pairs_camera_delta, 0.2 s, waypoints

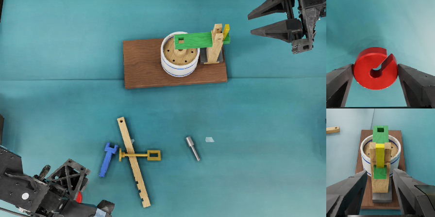R 188 -174 735, -94 17 30, -9 -96 27, 25. L -199 193 772, 4 28 96, -49 84 -23, 48. Camera 837, 0 -27 -96

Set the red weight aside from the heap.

R: position x=+0 y=+0 z=+0 grip=+1 | L: position x=-8 y=+6 z=+22 rotation rx=+0.4 ry=-1.0 rz=+1.9 grip=-43
